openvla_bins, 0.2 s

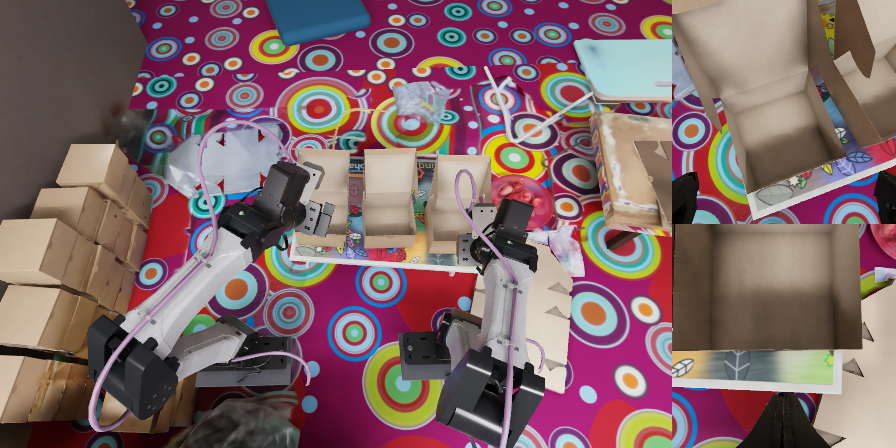R 308 52 871, 5 -2 100, 100 0 -5, 0. L -59 -41 814, 29 -21 94, 92 35 -20, 89. Camera 919, -2 -46 -89

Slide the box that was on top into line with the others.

130 131 129 127 127 128 0 128 128 128 128 128 128 255
